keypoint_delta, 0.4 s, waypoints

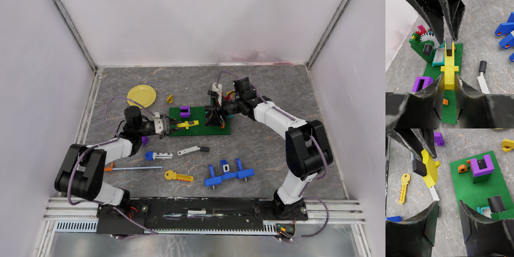R 32 812 488, -92 40 4, 14 22 97, 37. L -75 810 459, 97 11 20, 15 35 -93, 16. Camera 962, -3 88 48, 100 3 0

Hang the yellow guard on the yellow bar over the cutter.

R508508507497475477472435479 L500502500498495514502507485
